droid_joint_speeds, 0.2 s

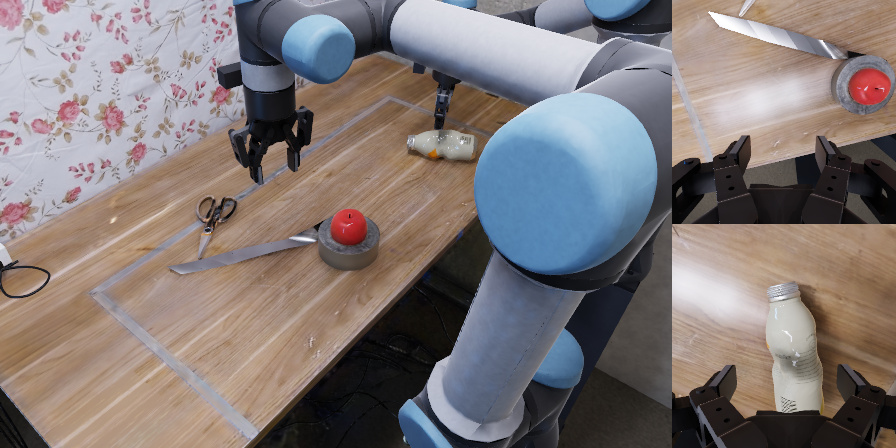R joints -206 -83 117 -124 -90 -49, 488 -342 120, 0 0 -100, 38 -93 0, 85. L joints -195 -95 101 -95 -90 1, 470 261 303, 0 0 -100, -28 -96 0, 56. Camera -64 775 824, 47 -59 -66, -78 -63 1

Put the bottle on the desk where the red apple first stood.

[-0.14, 0.08, -0.08, 0.01, -0.02, -0.47, 0.00, 0.00, 0.00, 0.00, 0.00, 0.00, 0.00, 0.34]
